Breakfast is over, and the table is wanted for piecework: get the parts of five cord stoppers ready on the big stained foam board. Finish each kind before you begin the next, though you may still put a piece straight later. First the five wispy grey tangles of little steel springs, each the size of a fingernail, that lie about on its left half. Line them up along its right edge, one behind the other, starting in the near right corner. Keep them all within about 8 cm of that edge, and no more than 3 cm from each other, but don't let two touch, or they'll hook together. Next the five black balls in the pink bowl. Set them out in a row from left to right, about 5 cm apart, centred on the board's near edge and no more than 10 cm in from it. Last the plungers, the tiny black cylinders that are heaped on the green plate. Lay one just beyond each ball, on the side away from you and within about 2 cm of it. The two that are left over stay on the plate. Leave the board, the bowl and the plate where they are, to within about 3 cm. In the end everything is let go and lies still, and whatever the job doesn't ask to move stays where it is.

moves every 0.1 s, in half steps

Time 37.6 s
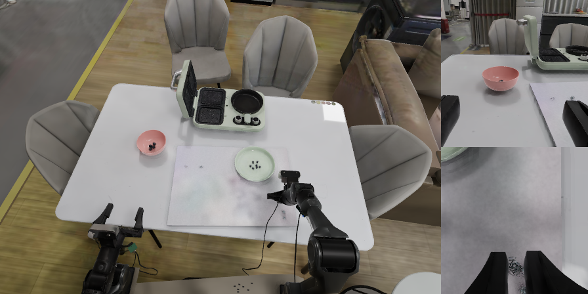C556 R568741353501596529600501494012 L426708331512507599599502487084

R521574512
R517570510
R515560511
R515546509
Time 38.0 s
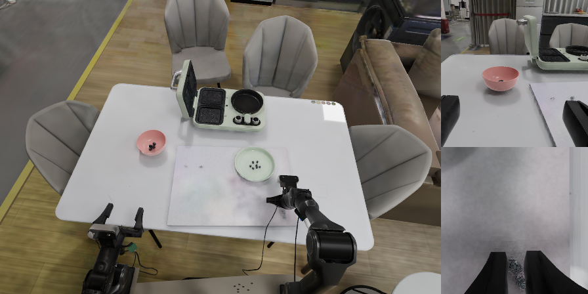C556 R569750352501596530600501494012 L426708331512507599599502487084

R515538509
R515530507
R515524509
R515522509
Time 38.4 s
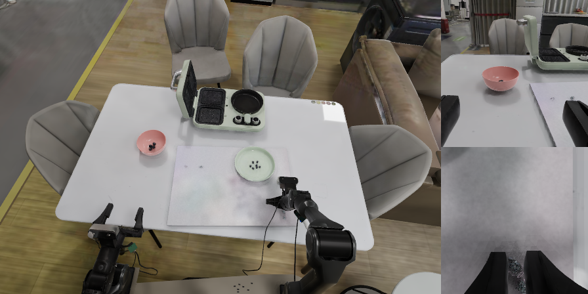C556 R569752352501595530600501494012 L426708331512507599599502487084

R515520509
R515520509
R515520509
R513514509
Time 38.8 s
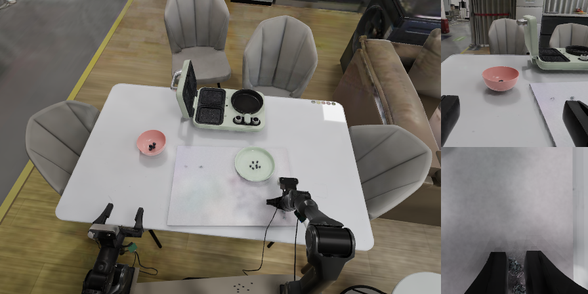C556 R569754352501596529600501493012 L426708331512507599599502487084

R507506509
R505502508
R503502506
R502502504
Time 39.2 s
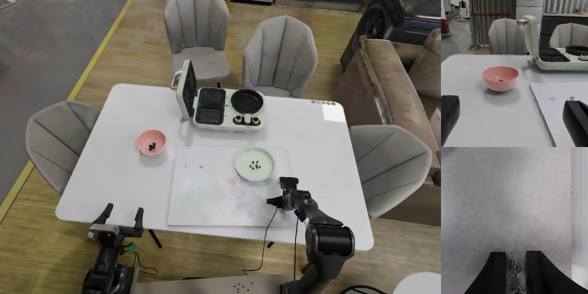C556 R570754353501596529600501493012 L426708331512507599599502487084

R502502504
R502502502500500498514
R502502502500500498510
R502502502500500498505
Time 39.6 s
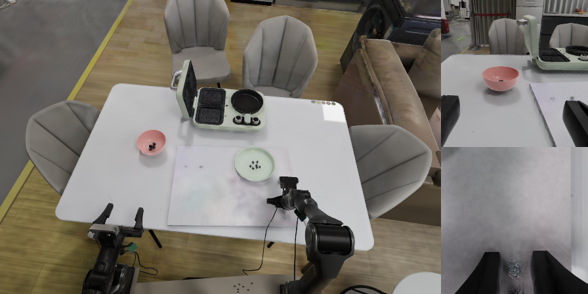C556 R570754353502596529600500494022 L426708331512507599599502487084

hold
hold
hold
hold
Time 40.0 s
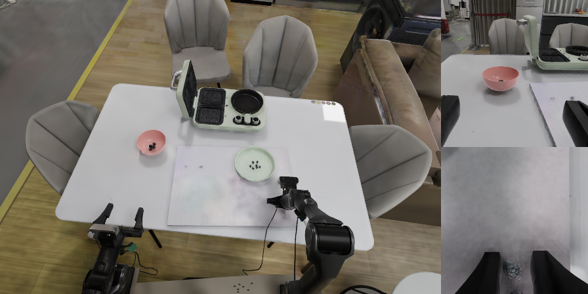C556 R570754353502596529600500494022 L426708331512507599599502487084

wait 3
R500490498
R500480498
R496450498500498500517
R492422499500500502517
R475406508502498502509
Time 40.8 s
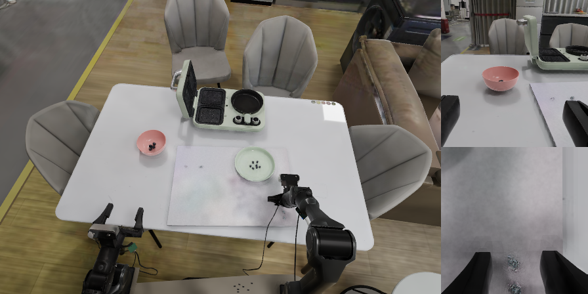C556 R570748354502596529600499494038 L426708331512507599599502487084

R457406514502494502500
R424424527502488502500
R401438537502484502500
R374454552504478504500
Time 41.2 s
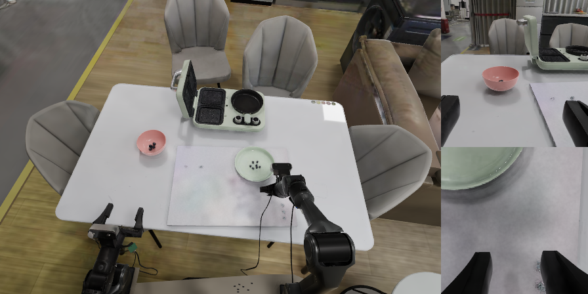C556 R559737361500595531600500501038 L426708331512507599599502487084

R359468559504472504500
R349476562504466502500
R345476564504464502500
R345476564506462501500
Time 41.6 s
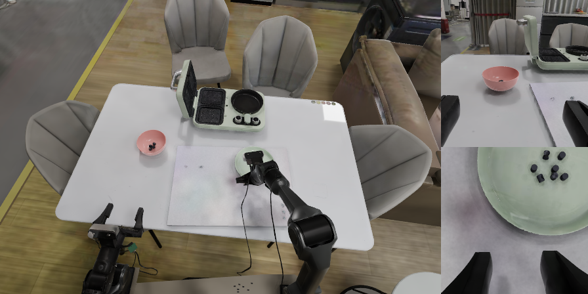C556 R534736372493594533598500520038 L426708331512507599599502487084

R347472564508460503500
R347472564508460503500
R345468564508460503500
R351470560508464503500
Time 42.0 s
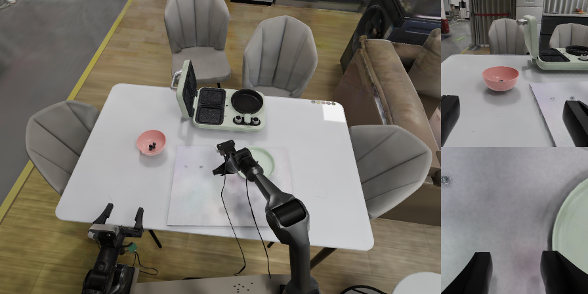C556 R510738386487593533592499540038 L426708331512507599599502487084

R358470553509468505500
R377472543507474505500
R391472536507480505500
R416478524505486506500
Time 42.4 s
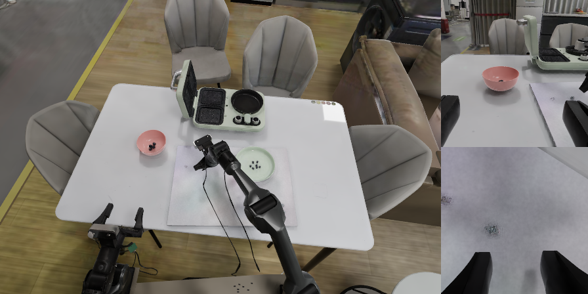C556 R491744395482593532585498552038 L426708331512507599599502487084

R433482516505492508500
R455486508505494508500
R466484505507496507500
R476470500507498507500
